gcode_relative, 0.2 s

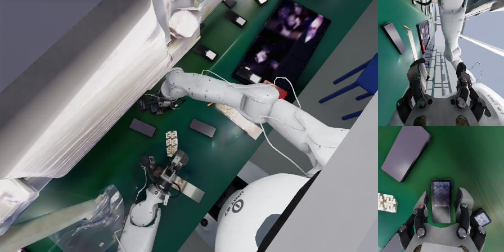R 580 -108 21, 28 41 -87, 83 -55 1, 66. L 324 -14 201, 16 -99 4, 7 5 100, 71. Camera 274 6 952, 13 -15 -98, -76 -65 0

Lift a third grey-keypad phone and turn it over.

T1 G91 G1 X0.3 Y0.4 Z-2.9 A0.0 B0.3 C-0.1 S36.0
T2 G91 G1 X0.0 Y0.0 Z0.0 A0.0 B0.0 C0.0 S71.8
